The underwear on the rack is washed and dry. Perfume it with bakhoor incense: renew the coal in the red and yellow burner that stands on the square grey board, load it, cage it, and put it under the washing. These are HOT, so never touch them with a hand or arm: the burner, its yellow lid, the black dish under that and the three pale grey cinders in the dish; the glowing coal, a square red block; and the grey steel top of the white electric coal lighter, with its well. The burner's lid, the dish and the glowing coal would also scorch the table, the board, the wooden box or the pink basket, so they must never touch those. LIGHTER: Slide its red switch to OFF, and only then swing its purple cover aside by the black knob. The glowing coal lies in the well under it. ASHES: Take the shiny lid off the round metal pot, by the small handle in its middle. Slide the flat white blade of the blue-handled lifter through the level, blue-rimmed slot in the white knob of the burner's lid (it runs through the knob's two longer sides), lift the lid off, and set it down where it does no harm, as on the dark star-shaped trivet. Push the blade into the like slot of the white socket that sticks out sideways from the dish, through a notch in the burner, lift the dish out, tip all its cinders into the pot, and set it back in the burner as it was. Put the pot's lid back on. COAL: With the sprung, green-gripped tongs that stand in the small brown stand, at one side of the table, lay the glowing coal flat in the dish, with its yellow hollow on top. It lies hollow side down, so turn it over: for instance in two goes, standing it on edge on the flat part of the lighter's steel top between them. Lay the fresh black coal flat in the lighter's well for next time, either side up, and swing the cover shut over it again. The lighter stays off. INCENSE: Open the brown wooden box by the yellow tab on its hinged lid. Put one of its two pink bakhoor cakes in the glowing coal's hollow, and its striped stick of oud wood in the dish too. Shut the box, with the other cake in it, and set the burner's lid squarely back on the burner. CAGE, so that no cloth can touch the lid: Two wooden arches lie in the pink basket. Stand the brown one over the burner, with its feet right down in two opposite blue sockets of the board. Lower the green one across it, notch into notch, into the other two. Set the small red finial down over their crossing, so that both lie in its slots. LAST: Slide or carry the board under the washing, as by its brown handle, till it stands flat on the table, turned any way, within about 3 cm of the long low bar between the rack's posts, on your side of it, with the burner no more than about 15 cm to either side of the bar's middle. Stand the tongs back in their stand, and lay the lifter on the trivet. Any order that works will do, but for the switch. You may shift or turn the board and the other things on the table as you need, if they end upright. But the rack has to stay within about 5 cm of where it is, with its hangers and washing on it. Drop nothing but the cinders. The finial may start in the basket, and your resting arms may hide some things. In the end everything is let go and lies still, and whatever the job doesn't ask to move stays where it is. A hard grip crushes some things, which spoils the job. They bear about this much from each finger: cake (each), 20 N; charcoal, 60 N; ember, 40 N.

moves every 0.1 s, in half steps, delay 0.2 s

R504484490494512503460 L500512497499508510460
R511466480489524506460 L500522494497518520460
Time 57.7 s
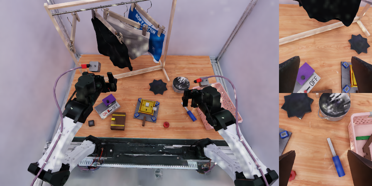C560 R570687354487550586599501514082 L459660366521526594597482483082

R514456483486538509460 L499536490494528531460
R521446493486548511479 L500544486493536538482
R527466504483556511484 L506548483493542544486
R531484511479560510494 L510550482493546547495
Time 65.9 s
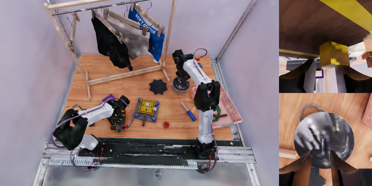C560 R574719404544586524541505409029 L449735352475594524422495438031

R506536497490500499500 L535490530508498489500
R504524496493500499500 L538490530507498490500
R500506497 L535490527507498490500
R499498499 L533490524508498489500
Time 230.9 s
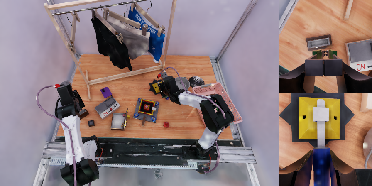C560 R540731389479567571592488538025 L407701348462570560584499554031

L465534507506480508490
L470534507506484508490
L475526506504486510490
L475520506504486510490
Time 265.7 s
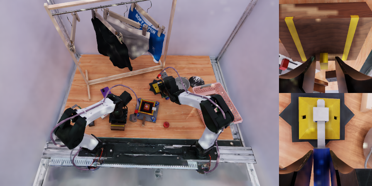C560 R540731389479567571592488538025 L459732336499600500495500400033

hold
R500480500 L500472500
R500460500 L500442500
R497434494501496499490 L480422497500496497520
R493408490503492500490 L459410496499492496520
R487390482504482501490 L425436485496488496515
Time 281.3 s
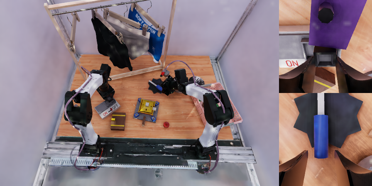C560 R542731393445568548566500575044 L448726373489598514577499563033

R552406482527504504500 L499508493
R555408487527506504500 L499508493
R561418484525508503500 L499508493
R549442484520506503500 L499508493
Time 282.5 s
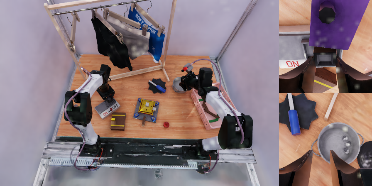C560 R569703390457550575583490555029 L448727372490599514578499563034

R571482522506562517500 L499508493
R568484522506564517500 L499508493
R568488525504566516500 L499508493
R567494527503566517500 L499508493
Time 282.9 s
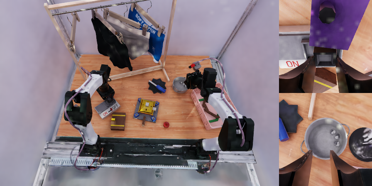C560 R577702393475549583595498530029 L448727372490599514578499563034

R565502528501568516500 L499508493
R562508531500568514500 L499508493
R557506534500568514500 L499508493
R554498537503568511500 L499508493
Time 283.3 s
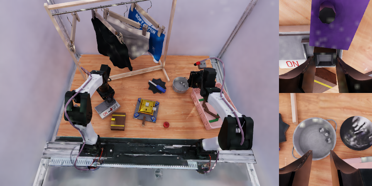C560 R585707395496554584600505502029 L448727372490599514578499563034

R550492538503566511500 L499508493
R548498534501568510500 L499508493
R550506530499568510500 L499508493
R545514525496568507500 L499508493
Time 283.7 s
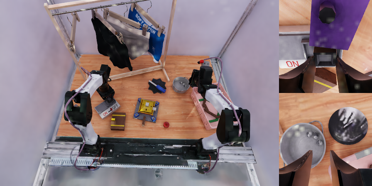C560 R590709400515557581596510475029 L448727372490599514578499563034

R545518523494568508500 L499508493
R544520521494568506500 L499508493
R544522518493570504500 L499508493
R541526515492570503500 L499508493
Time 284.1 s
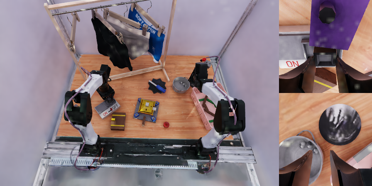C560 R594715405533563570585512449029 L448727372490599514578499563034

R540528514490568501500 L499508493
R538532510489566497500 L499508493
R537532506489560494500 L499508493
R533526499490552493500 L499508493
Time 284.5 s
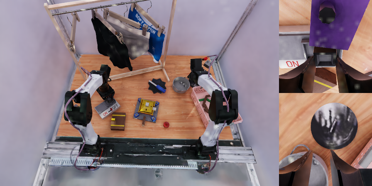C560 R597720409546569556570510429029 L448727372490599514578499563034

R528520491491544492500 L499508493
R525512491493536490500 L499508493
R523506494494530489500 L499508493
R521504496494526489500 L499508493
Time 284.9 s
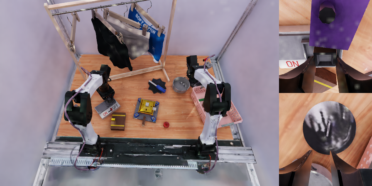C560 R599727411555573540554506416029 L448727372490599514578499563034

R520504494496524487500 L499508493
R520504494496522487500 L499508493
R520504494496522487500 L499508493
R520498494496518487500 L499508493
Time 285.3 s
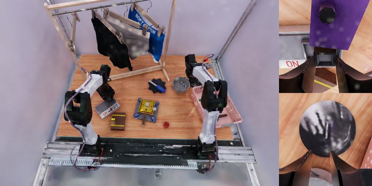C560 R600729412558574534548503412029 L448727372490599514578499563034

R518492493499514487500 L499508493
R518486490500510486500 L499508493
R517484491500508486500 L499508493
R517482494501508484500 L499508493
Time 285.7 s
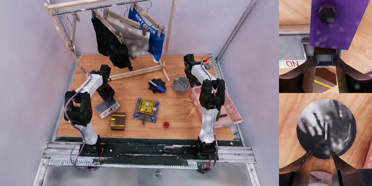C560 R600731412559575530543501410029 L448727372490599514578499563033

R517482494503508486500 L499508493
R514484497501506487500 L499508493
R511490497501504490500 L499508493
R508492497501502493500 L499508493
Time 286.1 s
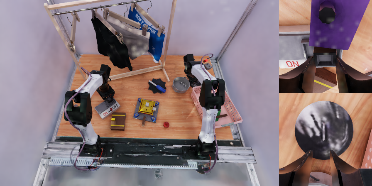C560 R601730411563573528541500409029 L448727372490599514578499563033

R506496500 L499508493
L499508493
L499508493
L499508493
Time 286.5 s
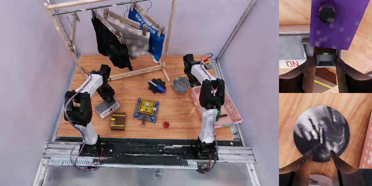C560 R602729411565571528540499409029 L448727372490599514578499563033

L499508493
L499502496
L500496497
L500496494
L499494490
L499494490
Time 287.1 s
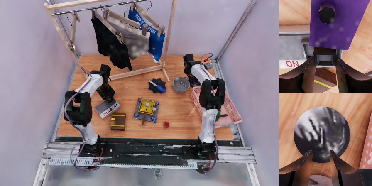C560 R602729412565570528540500409029 L448727372490599514578499563033

R499502496 L499494490
R499502496 L499494490
L499494490
R497496500 L499494493
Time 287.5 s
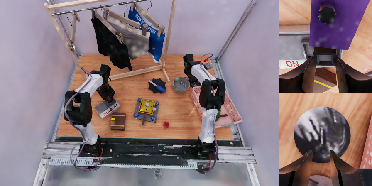C560 R602729411565571528540499409029 L448727372490599514578499563033

R499496501 L499494493
R499496501 L499494493
R499496501 L499494493
R497496500 L500494497
R499496501 L501494504
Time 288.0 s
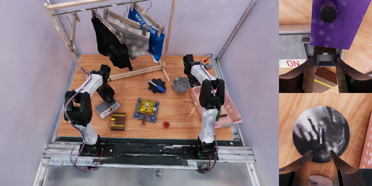C560 R602729411565571528540499409029 L448727371490599511578501563033

R499496501 L503494508
R499496501 L501494510
R499496501 L501494510
R499496501 L500494511
R499496501 L499494513
R499496501 L500498511
R500496500 L500502511
R500496500 L501506510
R500496500 L501508510
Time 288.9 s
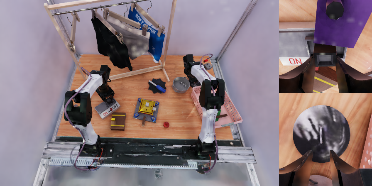C560 R602730411565571528541499409029 L447727370490599511578501563033

R500496500 L500510508
L499510507
L500510506
L500508503
L500508503
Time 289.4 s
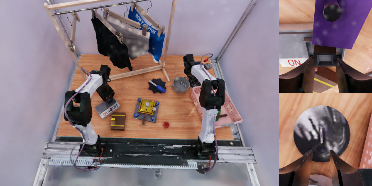C560 R602729411565571528541500409029 L447727371490599512578500563033

L500508503
L501508501
L500508500
L500506500
L500504500
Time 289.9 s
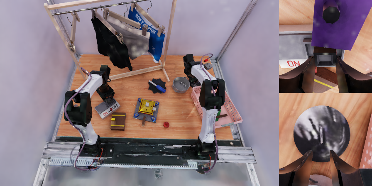C560 R602729411565571528541500409029 L447728371490599513578500563033

hold
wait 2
R506508506 L499502499499500501514
R511514511 L499502499499500501511
R518522516 L499502499499500501511
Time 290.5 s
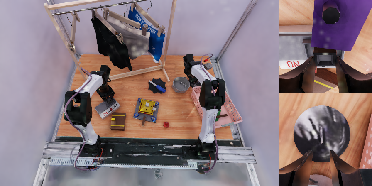C560 R602729411565571528541499409029 L447728372490599513578500563039

R523530517
R520530517
R525536514
R524542510
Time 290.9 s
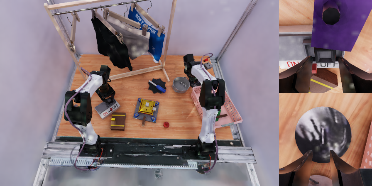C560 R603729413564570530542501409029 L447728372490599512578500563044

R524548510
R524552507
R524558504494502500500
R523564503493502501500
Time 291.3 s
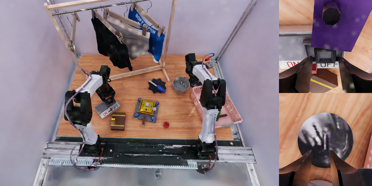C560 R605728414564570532542503409029 L447728372490599512578500563044

R523566500492502500500
R518564499490502501500
R514560494490502501500
R511556494490502501500
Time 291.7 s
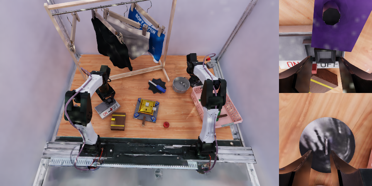C560 R607729415564569532542504409029 L447728372490599512578500563044

R511554494492502500500
R511554494492502500500
R510550493492502500500
R507532493493502501500
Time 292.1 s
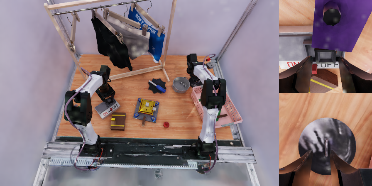C560 R607732416564570531542503409029 L447728372489599512578500563044

R503510497
hold
hold
R500498500500500500472 L501472501
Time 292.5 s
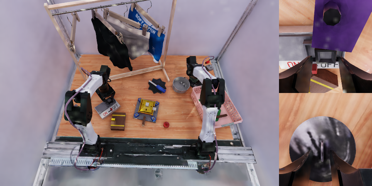C560 R608737414564571529541500409029 L447728372489599512578500563044

R500498500500500500472 L500444500
R499500501500500500483 L497418489503508500500
L494402477504518499500
L493424470503516500500
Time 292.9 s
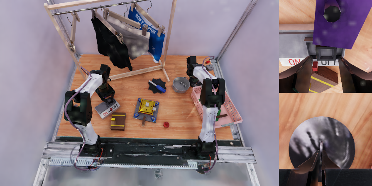C560 R608736415565571529541500409003 L447724372489599512578501563044

L491426463504528499500
L491430460506540497500
L489434460507550496500
L491432463508556494500
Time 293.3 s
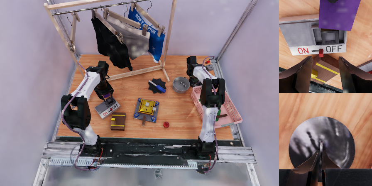C560 R608736415565571529541500409003 L445714367490599514586501552044

R497476500 L493438470510558493500
R497454500 L497446475507560493500
R497424500 L499452482507560493488
R497400503506500500498 L499454487510560493488
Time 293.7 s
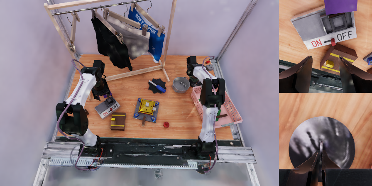C560 R608735414564572528541498409003 L443708362494598517596500529043

R499406501507500499498 L503460492510548493491
R492398500517498497498 L503462494511544491500
R484382501528496497498 L503464497511544491500
R483368509537496497498 L503466500511542491500
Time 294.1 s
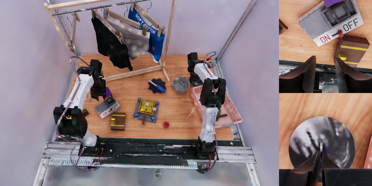C560 R608729414564572527541497409003 L441705361499598518600500507033

R473354513547494496498 L504466501511544491500
R466356520552492496498 L506466506513546490500
R468378516548494494498 L507468504513542490500
R463380514548492494498 L507472507513542490500
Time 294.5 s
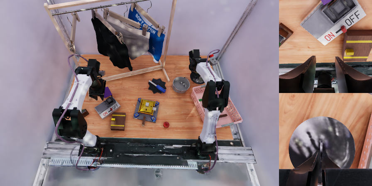C560 R605716414563568538544509410003 L440704361503598518600499491033

R460376514551492491498 L507474507513542490500
R462376510549492490498 L507472510513542490500
R448384502542490489498 L507474513513542490500
R436398493534488486498 L509478517513544490500
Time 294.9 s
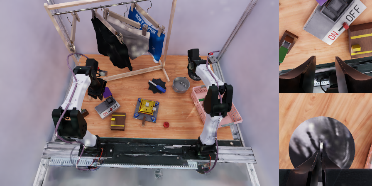C560 R597706415559561553549524417003 L438703361508598519596498472033

R431416485525488486498 L509482517513544490500
R435456475508488486498 L509488520510544490500
R449486469494492489498 L509492523510546490500
R466502466487496490498 L510494524508542489500
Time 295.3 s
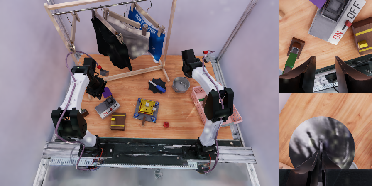C560 R585701414556556561557528423003 L437702362512597520590498457033

R477526460477498492498 L511498528508546489500
R477542463472498492498 L511500531508548489500
R482542473475498492498 L513498530508544489500
R477548475472498494498 L513502533508544489500
